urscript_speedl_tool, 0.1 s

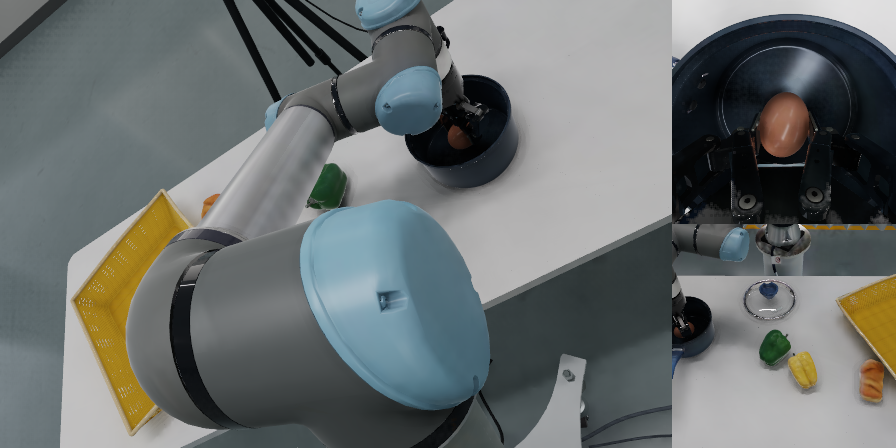R -169 719 539, 0 100 0, 75 0 -66, 44. Camera 760, -44 77 46, 87 50 0

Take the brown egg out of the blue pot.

speedl(in_tool([0.061, 0.095, -0.218, 0.01, 0.00, 0.44]), a=5)
rq_move(241)
